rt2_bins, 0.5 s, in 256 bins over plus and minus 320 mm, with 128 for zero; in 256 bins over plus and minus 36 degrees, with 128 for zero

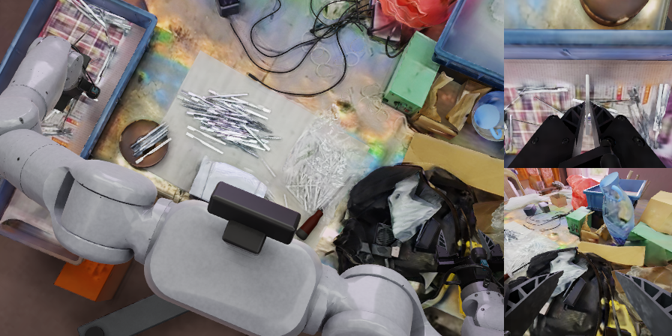R 249 -409 173, 73 30 -61, 39 -92 1, 78. L 241 529 62, 3 5 -100, -100 5 -2, 6. Camera -4 -25 1641, 14 6 -99, 38 -92 0

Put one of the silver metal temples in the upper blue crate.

0 128 128 128 128 128 128 0 126 127 118 128 130 126 248
